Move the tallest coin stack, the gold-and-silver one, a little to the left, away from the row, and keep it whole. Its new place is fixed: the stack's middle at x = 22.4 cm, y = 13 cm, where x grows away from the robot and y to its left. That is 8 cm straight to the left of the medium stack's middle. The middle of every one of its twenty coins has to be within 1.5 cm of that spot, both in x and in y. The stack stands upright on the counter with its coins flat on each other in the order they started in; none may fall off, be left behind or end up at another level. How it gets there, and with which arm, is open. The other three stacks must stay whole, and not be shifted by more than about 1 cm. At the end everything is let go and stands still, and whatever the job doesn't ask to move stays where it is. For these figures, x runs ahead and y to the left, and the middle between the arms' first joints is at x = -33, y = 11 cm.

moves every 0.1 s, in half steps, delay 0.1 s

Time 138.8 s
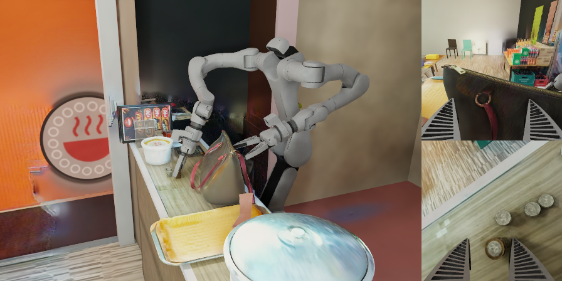C520 R458705686464591479517529594070e487596785 L531655641411533470468501595119e680593700

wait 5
R499502502
hold
hold
hold
hold
R502500501
R500498500
hold
R500496500
R499498496
R497498490
R496498488
R500500500
R500500500
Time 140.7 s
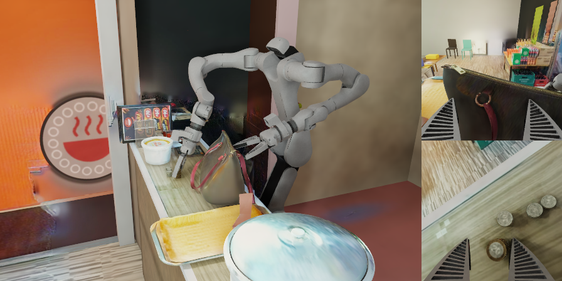C520 R457705685463591479517529594070e487597784 L531655641411533470468501595119e680593700

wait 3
R504500499e501500498
R504498499e500500500
R504498499e500500500
Re500500500
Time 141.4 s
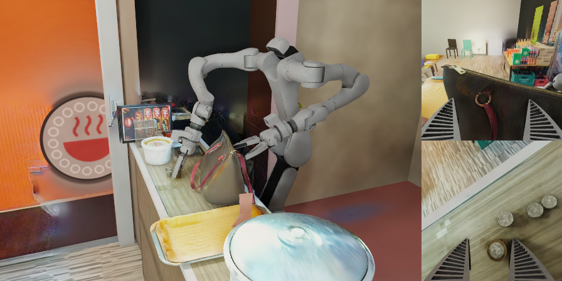C520 R458705685463591479517529594070e487597784 L531655641411533470468501595119e680593700

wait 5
R499500496
R497500490
R496502492
R498502493
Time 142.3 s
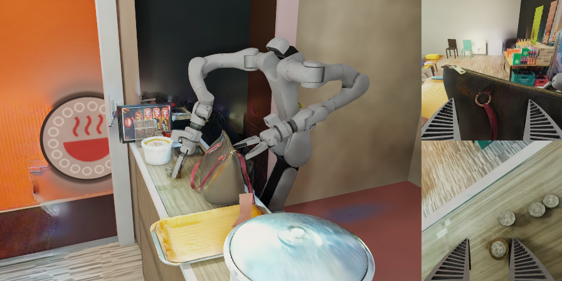C520 R457705684463591479517529594070e487597783 L531655641411533470468501595119e680593700

R499502491
R498500493
hold
hold
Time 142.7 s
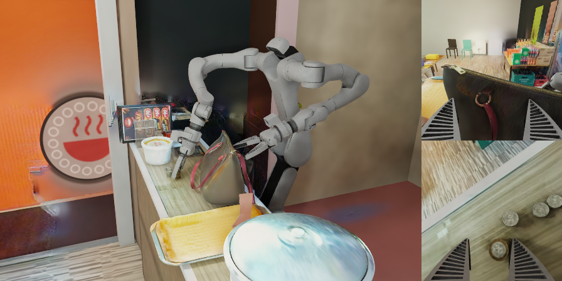C520 R457705683463591479517529594070e487597782 L531655641411533470468501595119e680593700

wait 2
R500496500
R502492501
R502494505
R500494511
R498496512
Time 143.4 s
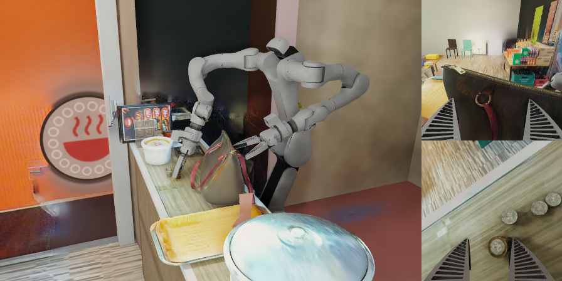C520 R458704684464591479517529594070e487597783 L531655641411533470468501595119e680593700

R497498509
R497500509
R497500509
R495498509
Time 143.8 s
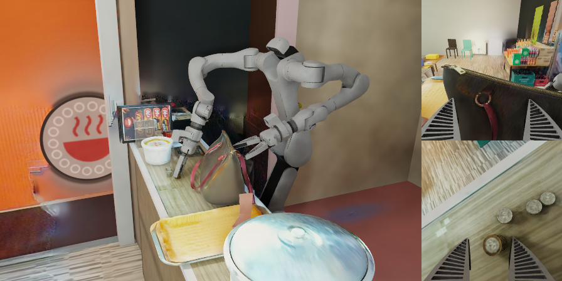C520 R459705686465591479518528594070e487597784 L531655641411533470468501595119e680593700

R492498504
R492500499
R492500499
R494500500
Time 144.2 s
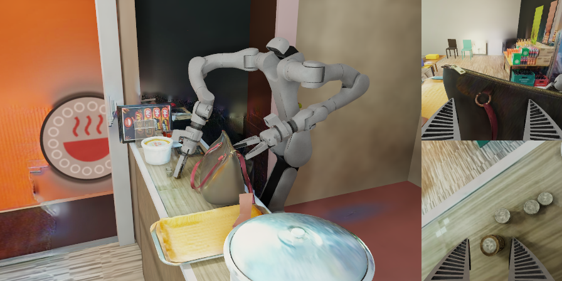C520 R459705686465591479518528594070e487597785 L531655641411533470468501595119e680593700

R494500500
R494500500
R494500500
R496500501
R496500501
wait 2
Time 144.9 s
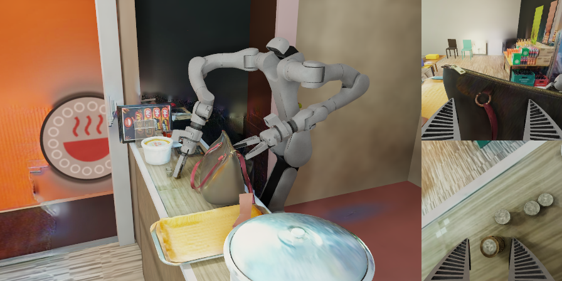C520 R459705686464591479517528594070e487597785 L531655641411533470468501595119e680593700

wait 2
R498498495
R496500488
R497500490
R501500490
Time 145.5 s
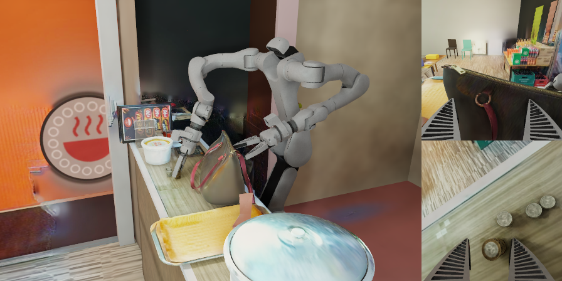C520 R458705686463591479517529594070e487597784 L531655641411533470468501595119e680593700

R501500490
R501500490
R501502490
R502502488
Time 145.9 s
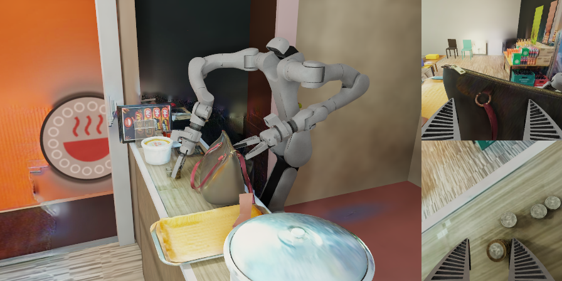C520 R457705684463590479517529594070e487597783 L531655641411533470468501595119e680593700

R503502491
R506502496
R506502500
R504502499
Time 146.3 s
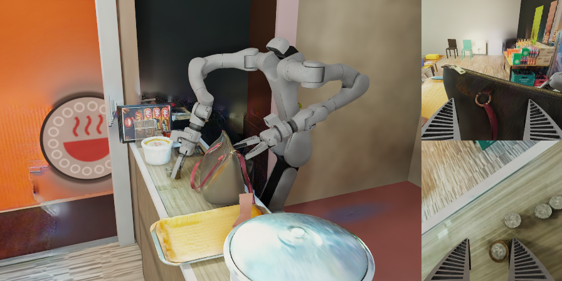C520 R457705682463590479517529594070e487597782 L531655641411533470468501595119e680593700

R504502499
R506502500
R506502500
R506502500
R506502500
R504502499
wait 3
R501500498
R500500494
R499500491
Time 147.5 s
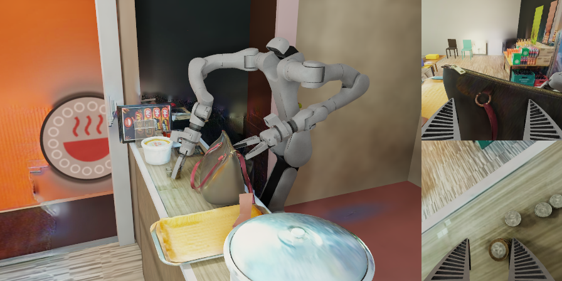C520 R457705682463591479517529594070e487598781 L531655641411533470468501595119e680593700

R499502491
R499502496
hold
hold
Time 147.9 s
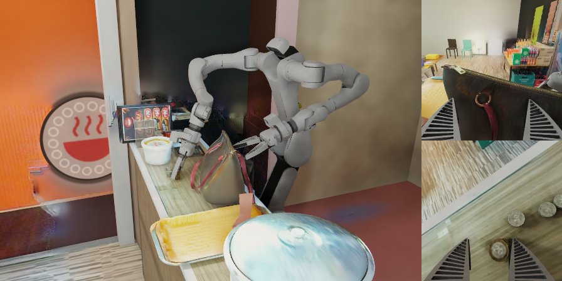C520 R457705681463591479517529594070e487598780 L531655641411533470468501595119e680593700

hold
R499500496
R498500493
R497500490
R497500490
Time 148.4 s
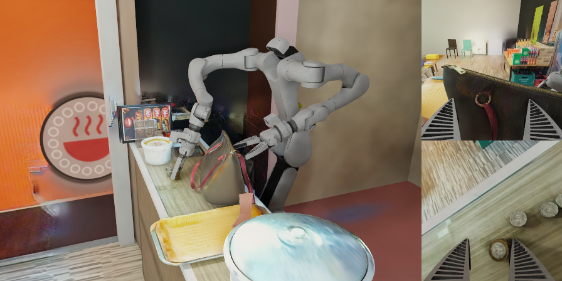C520 R456705680464591479517529594070e487598779 L531655641411533470468501595119e680593700

R498500493
hold
hold
hold
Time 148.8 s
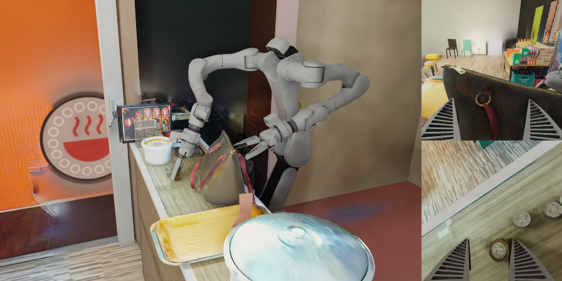C520 R456705679464591479517529594070e487598778 L531655641411533470468501595119e680593700

R501496503
R501492503
R501492509
R500492513
R499494515
R496496516
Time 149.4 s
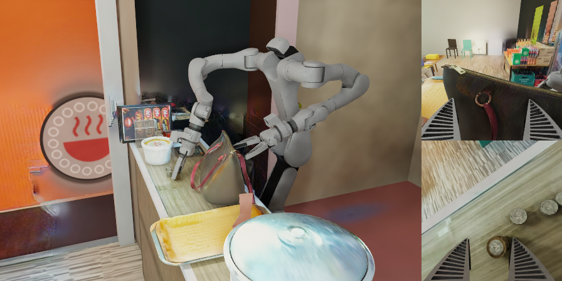C520 R458704680465591479517529594070e487598780 L531655641411533470468501595119e680593700

R494496511
R493498508
R493498508
R493500508
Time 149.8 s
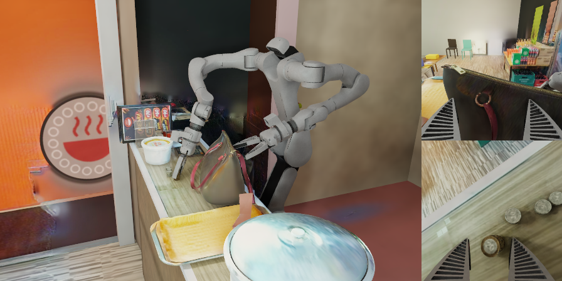C520 R458705682465591479517528594070e487597781 L531655641411533470468501595119e680593700

R492500504
R493500502
R494498500
R494498500
R494498500
R494498500
R494498500
R496498501
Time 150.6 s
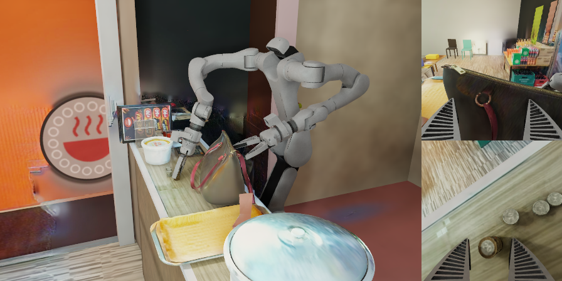C520 R458705683464591479517528594070e487597782 L531655641411533470468501595119e680593700

hold
hold
R496500494
R495500490
R496500488
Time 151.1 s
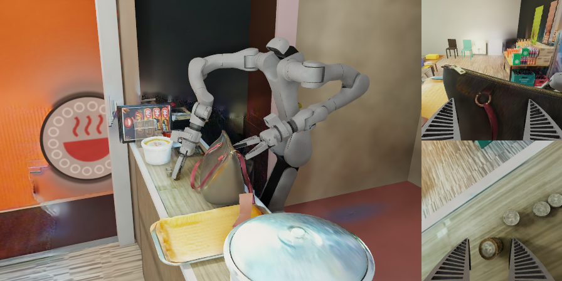C520 R457705682463591479517529594070e487597781 L531655641411533470468501595119e680593700

R500500487
R502502488
R502502488
R502502488
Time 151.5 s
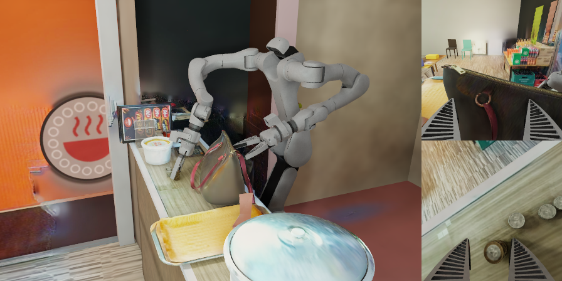C520 R456705681463590479517529594070e487598780 L531655641411533470468501595119e680593700

R504502489
R506502494
R507502498
R507502498
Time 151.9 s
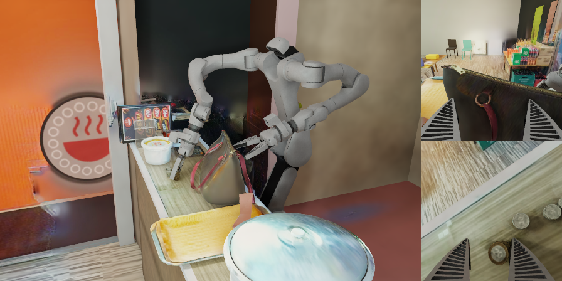C520 R456705679463591479517529594070e487598779 L531655641411533470468501595119e680593700

R507502498
R507502498
R506502500
R506502500
R504502499
R504502499
R504502499
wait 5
R499500497
R498500493
R500500489
R500500489
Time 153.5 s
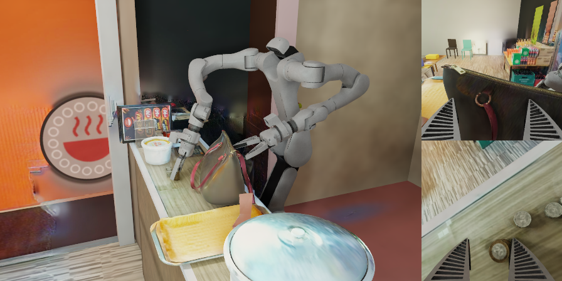C520 R456705678464591479517529594070e487598778 L531655641411533470468501595119e680593700

R500500494
hold
hold
hold
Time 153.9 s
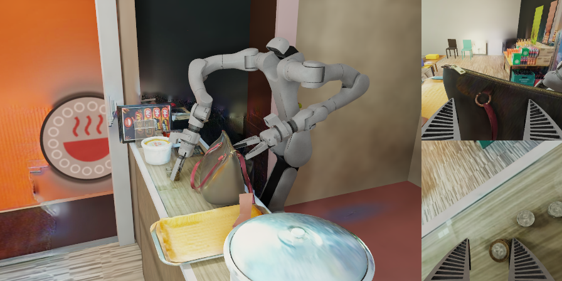C520 R456705677464591479517529594070e487598777 L531655641411533470468501595119e680593700

R499500496
R499500491
R501500492
R499500491
R498500489
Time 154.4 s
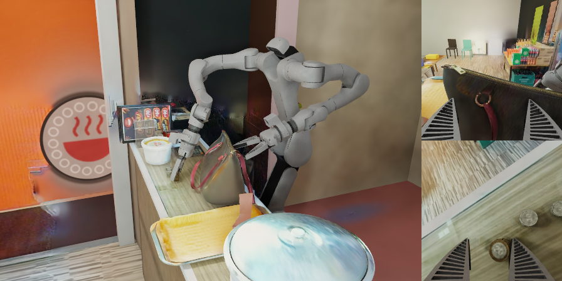C520 R456705676464591479517529594070e488599776 L531655641411533470468501595119e680593700

R500500489
R499500496
hold
hold
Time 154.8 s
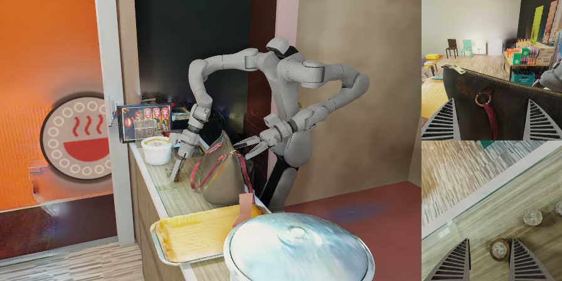C520 R456705674464591479517529594070e488599774 L531655641411533470468501595119e680593700

hold
R498500495
R497500490
R499500491
R499500491
R497500490
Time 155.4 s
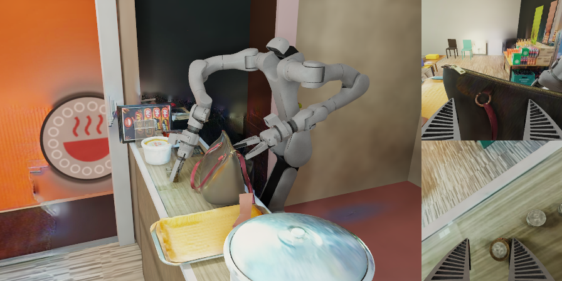C520 R455705673464591479517529594070e488599773 L531655641411533470468501595119e680593700

R499500491
R500500494
hold
hold
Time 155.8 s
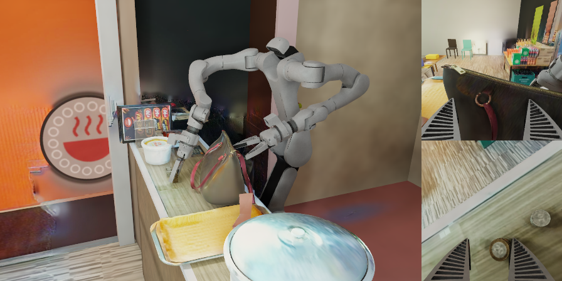C520 R455705672464591479517529594070e488599772 L531655641411533470468501595119e680593700

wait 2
R501496503
R501490503
R501482509
R500474513
R498450516
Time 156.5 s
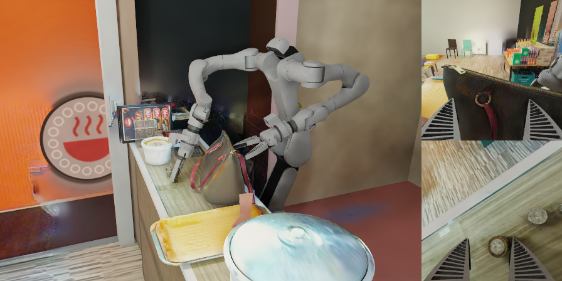C520 R456703673464591479517528594070e487597774 L531655641411533470468501595119e680593700

R498428518
R494402523
R492388529
R489424517
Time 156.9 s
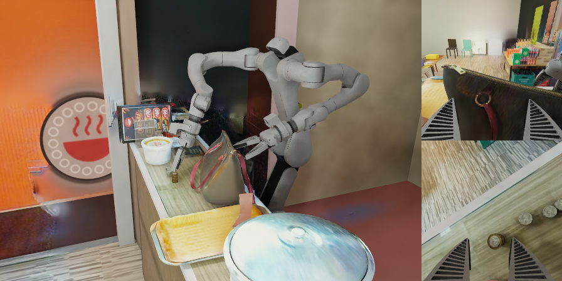C520 R458687678465591479517528595070e486590778 L531655641411533470468501595119e680593700

R489468507
R497494503
R497496503
R495496502
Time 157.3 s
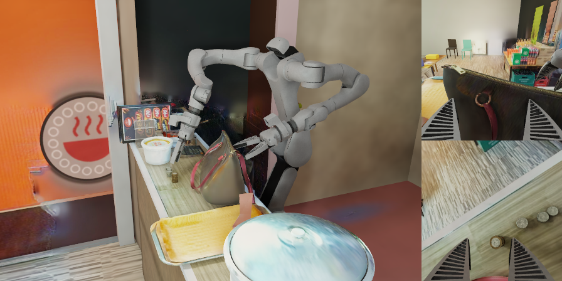C520 R457684678464591479517529594070e485586781 L531655641411533470468501595119e680593700

R495496502
hold
hold
hold
hold
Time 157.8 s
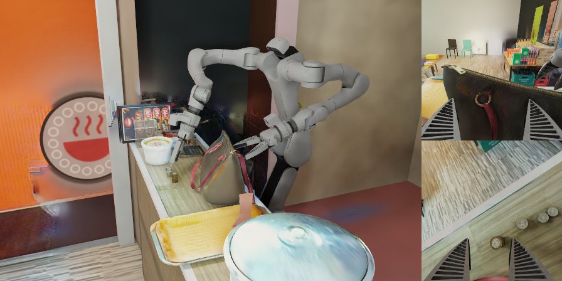C520 R456683678464591479517529594070e485586781 L531655641411533470468501595119e680593700

hold
hold
hold
hold
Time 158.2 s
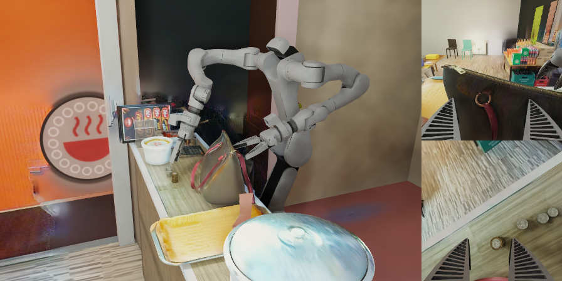C520 R456683678464591479517529594070e485586781 L531655641411533470468501595119e680593700

hold
hold
hold
hold
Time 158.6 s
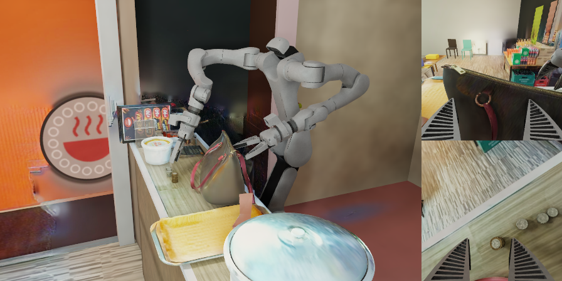C520 R456683679464591479517529594070e485586781 L531655641411533470468501595119e680593700

done
